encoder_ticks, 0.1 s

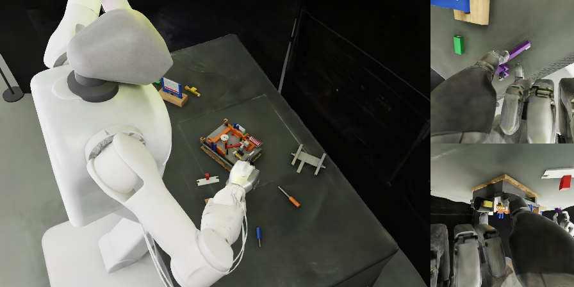R joints 45 -65 3 103 -131 -38 -17, 394 -139 63, 44 47 -77, -83 -12 -55, 41, tips -53 -71 200, -49 -121 200, -27 -77 97, -8 -80 92, 11 -86 81. L joints 137 -46 -101 120 105 -45 -3, 203 373 40, 32 -20 -93, -94 6 -34, 21, tips -46 78 194, -47 108 193, -27 78 98, -5 79 94, 13 85 84. Camera -59 -776 1223, 29 53 -80, 89 -46 1
2559,1306,2081,3224,553,1611,1853,41,-53,-71,200,-49,-121,200,-27,-77,97,-8,-80,92,11,-86,81,3604,1523,900,3418,3239,1532,2017,21,-46,78,194,-47,108,193,-27,78,98,-5,79,94,13,85,84

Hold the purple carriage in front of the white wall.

2559,1306,2081,3224,553,1611,1853,43,-53,-71,200,-49,-120,200,-27,-77,97,-8,-79,92,11,-86,81,3551,1546,926,3392,3255,1554,2016,20,-46,78,194,-47,108,193,-27,78,98,-5,79,94,13,85,84
